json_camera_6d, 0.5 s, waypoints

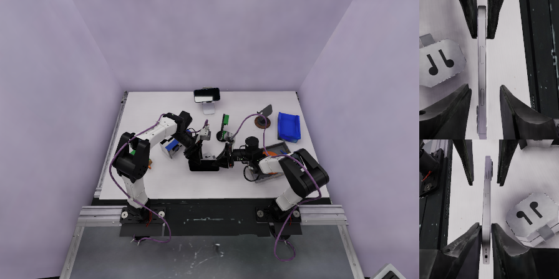R 25 106 928, -99 4 16, 11 -52 85, 10. L -43 93 926, 74 61 29, -12 53 -84, 30. Camera 951, 0 -52 -85
{"right": {"position": [0.025, 0.106, 0.928], "rotation": [-0.114, -0.853, -0.510, 0.113, -0.521, 0.846], "gripper": 0.010}, "left": {"position": [-0.043, 0.093, 0.926], "rotation": [0.667, -0.583, -0.464, -0.118, 0.532, -0.839], "gripper": 0.030}}

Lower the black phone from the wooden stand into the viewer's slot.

{"right": {"position": [0.025, 0.106, 0.928], "rotation": [-0.113, -0.853, -0.510, 0.114, -0.521, 0.846], "gripper": 0.000}, "left": {"position": [-0.043, 0.093, 0.930], "rotation": [0.659, -0.595, -0.460, -0.106, 0.533, -0.840], "gripper": 0.030}}
